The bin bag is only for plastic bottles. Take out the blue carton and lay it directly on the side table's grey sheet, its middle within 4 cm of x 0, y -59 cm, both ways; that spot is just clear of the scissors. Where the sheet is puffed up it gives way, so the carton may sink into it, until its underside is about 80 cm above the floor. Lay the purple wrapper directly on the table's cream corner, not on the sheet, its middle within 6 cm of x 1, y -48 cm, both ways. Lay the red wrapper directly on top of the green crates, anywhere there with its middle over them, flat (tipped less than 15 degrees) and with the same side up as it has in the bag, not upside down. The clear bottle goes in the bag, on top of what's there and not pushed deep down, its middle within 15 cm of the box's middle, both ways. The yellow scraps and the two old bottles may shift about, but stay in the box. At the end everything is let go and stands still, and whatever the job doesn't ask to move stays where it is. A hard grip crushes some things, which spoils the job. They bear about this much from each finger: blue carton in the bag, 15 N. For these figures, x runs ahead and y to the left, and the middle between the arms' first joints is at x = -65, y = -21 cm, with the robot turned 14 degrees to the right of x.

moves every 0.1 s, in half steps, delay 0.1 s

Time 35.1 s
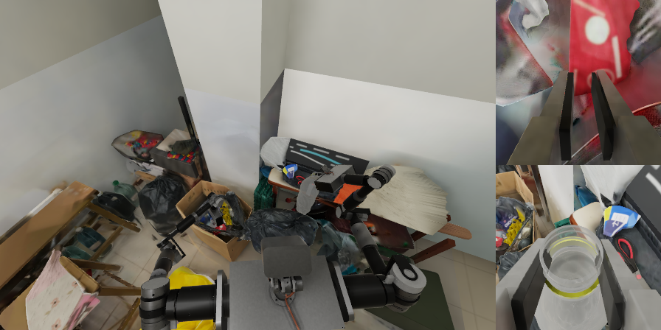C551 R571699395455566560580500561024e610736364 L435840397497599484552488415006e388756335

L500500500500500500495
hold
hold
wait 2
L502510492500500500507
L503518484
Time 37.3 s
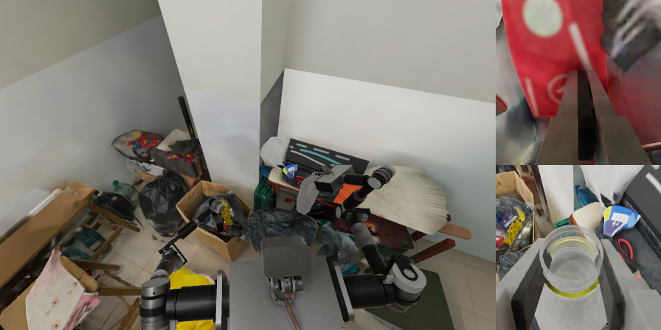C551 R571699395455566560580500561024e610736364 L437848390498598483547485413000e390762330

hold
L498506502502494502500
L498510502504490504500
L498506502502492504500
L494504500
L492504502
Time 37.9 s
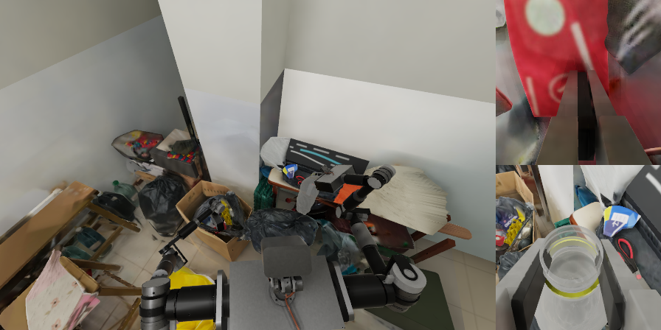C551 R571699395455566560580500561024e610736364 L437848391497599484550487414000e390763329

L492502502e504508492
L492502502e504508492
L494504500
L492502502
L492502500
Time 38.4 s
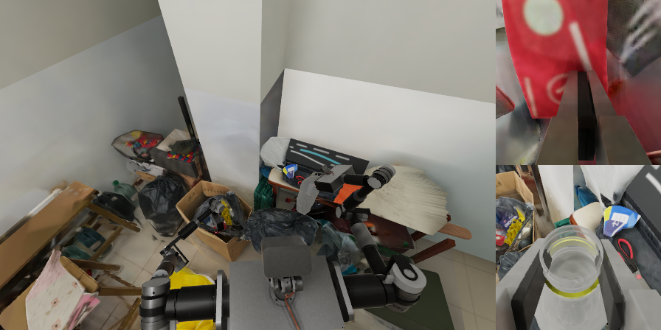C551 R571699395455566560580500561024e610736364 L437848392499599484551487415000e391764329

L490502501
L500500500500500500500
L500500500500500500500
L502504498
L506502498
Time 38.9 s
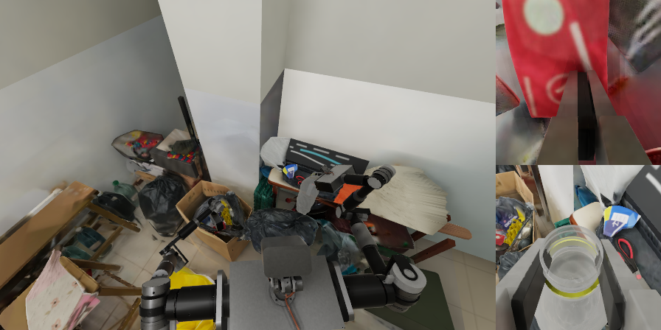C551 R571699395455566560580500561024e610736364 L436848392498599484551488415000e390763329

L504500498
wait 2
L498504498
L498506498
L488504493
L481504487
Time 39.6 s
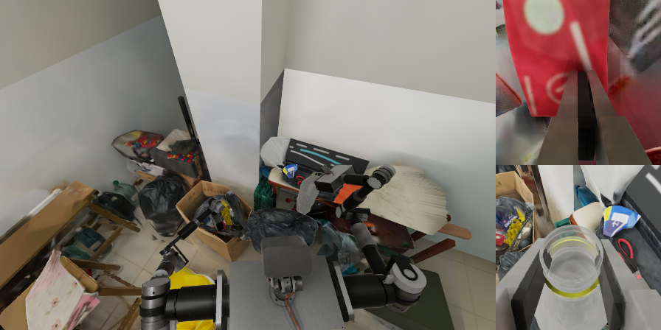C551 R571699395455566560580500561024e610736364 L436848392498599485551488415000e390764329

L486492491
L494478496
L500500500500500500500
L500500500500500500500
L496494492
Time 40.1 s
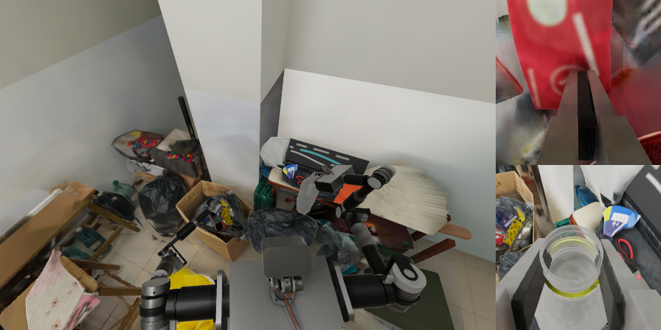C551 R571699395455566560580500561024e610736364 L434848391498599485552488416000e388764328

L496496498
hold
hold
L506492508500500500520
L513486517500500500520
L515484521500500500506
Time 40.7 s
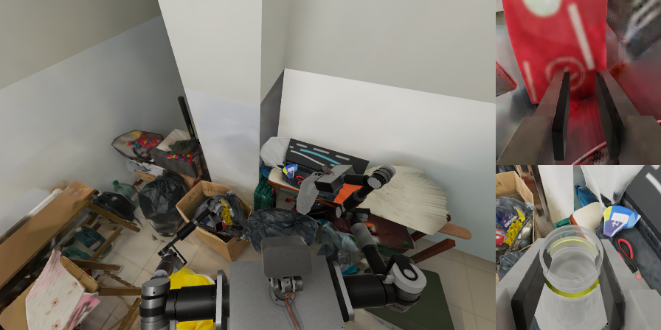C551 R571699395455566560580500561024e610736364 L435847392498599484552488416020e390763329

L517484519
L511488515
L509496513496500508513
L511502511491498516513
L515500513491498516500
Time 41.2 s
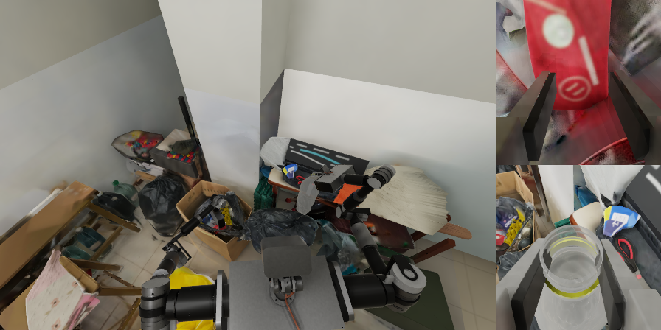C551 R571699395455566560580500561024e610736364 L438845395494598481553487416031e395761334

L511500513491498514512
L511500511493498514512
L511498511493500514500
L510500509493500512500e557488519
L508500508493498510513e555490515
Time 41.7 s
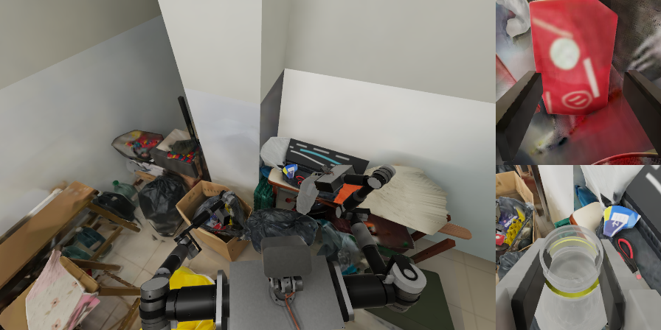C551 R571699395455566560580500561024e610736364 L440845397482595474556488418044e409756342

L510502505494498508513
L510498507496500508500
L508498506496500508500
L506500506496500508500
L506500506496498506500
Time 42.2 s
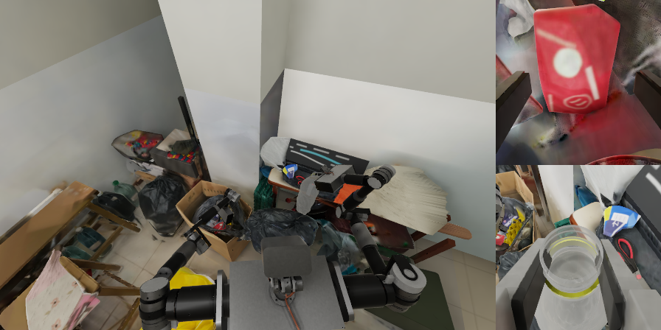C551 R571699395455566560580500561024e610736364 L442846399474591468558489420057e422751347

L506498504498498504500
L506498504498500504512
L504500502498500506512
L506498504498500506500
L504498504496500504500
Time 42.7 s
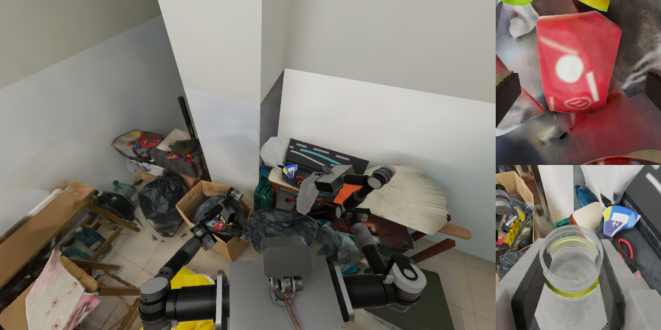C551 R571699395455566560580500561024e610736364 L442846399470589466560489420069e432744350

L506498504496500504500
L506496504498500506500
L508494504498500506500e538472506
L506496504502500502500
hold
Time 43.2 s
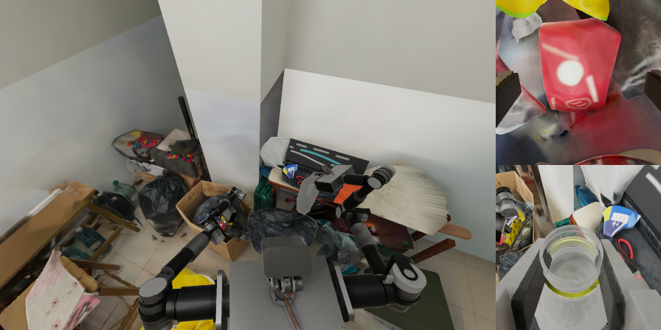C551 R571699395455566560580500561024e610736364 L443846400467588465560491420069e442737353

hold
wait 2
L498510498505496490500
L496520498509494480500
L490522497513492475500e338614451
L483530487511492473500e365592449
